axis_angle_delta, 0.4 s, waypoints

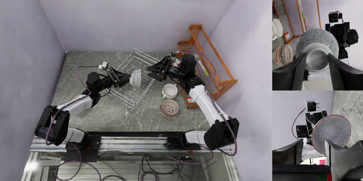R 307 -72 337, 46 86 -20, 4 -25 -97, 47. L 303 44 277, 55 -84 5, -13 -3 99, 46. Camera -189 29 957, 52 -4 -86, 0 -100 4

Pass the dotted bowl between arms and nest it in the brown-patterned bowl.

right position: -0.5 0.2 0.5; rotation: 0.18 -0.57 0.80 2.6; gripper: 4.8
left position: 0.0 0.3 1.4; rotation: -0.54 -0.84 0.03 2.6; gripper: 0.0
